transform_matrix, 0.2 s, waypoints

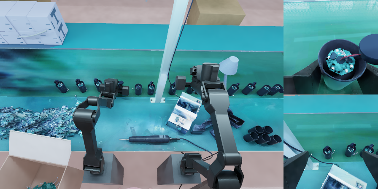R 357 -228 298, 79 1 -61, 0 -100 -1, 86. L 494 174 39, 84 -10 -53, -11 -99 1, 41. Camera -89 21 872, 53 -1 -85, 1 -100 2
right matrix: 0.614 0.001 0.789 0.357 -0.005 -1.000 0.006 -0.228 0.789 -0.008 -0.614 0.298; gripper: 0.086
left matrix: 0.526 -0.111 0.843 0.494 -0.052 -0.994 -0.098 0.174 0.849 0.008 -0.528 0.039; gripper: 0.041

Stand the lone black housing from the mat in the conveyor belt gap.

right matrix: 0.614 0.001 0.790 0.357 -0.006 -1.000 0.006 -0.228 0.790 -0.008 -0.614 0.298
left matrix: 0.530 -0.127 0.839 0.494 -0.063 -0.992 -0.110 0.174 0.846 0.006 -0.533 0.039; gripper: 0.000
